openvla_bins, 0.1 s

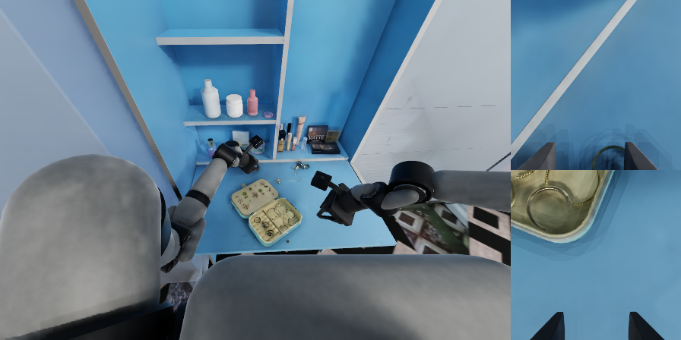R 201 125 541, -39 44 81, 54 -61 59, 29. L 0 -19 782, 52 22 82, 62 56 -54, 29. Base. Camera 563, 0 -70 -72

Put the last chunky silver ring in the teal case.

128 128 128 128 128 128 79 128 130 130 128 128 128 80 128 128 128
